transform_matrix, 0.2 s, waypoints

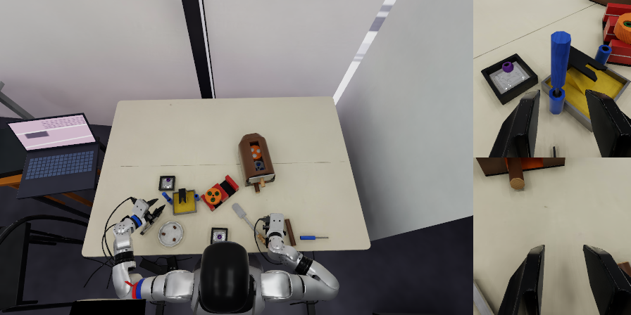R 240 -173 59, 81 -4 -58, -4 -100 2, 32. L 287 287 102, 71 -56 -43, -61 -79 1, 37. Camera 29 -30 1069, 43 1 -90, 0 -100 0
right matrix: 0.584 -0.039 0.811 0.240 -0.009 -0.999 -0.042 -0.173 0.812 0.017 -0.583 0.059; gripper: 0.032
left matrix: 0.345 -0.611 0.712 0.287 -0.250 -0.791 -0.558 0.287 0.905 0.015 -0.426 0.102; gripper: 0.037

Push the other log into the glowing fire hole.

right matrix: 0.505 0.059 0.861 0.199 0.030 -0.998 0.051 -0.204 0.863 0.000 -0.506 0.064; gripper: 0.033
left matrix: 0.345 -0.612 0.712 0.287 -0.251 -0.791 -0.558 0.287 0.904 0.015 -0.427 0.101; gripper: 0.036
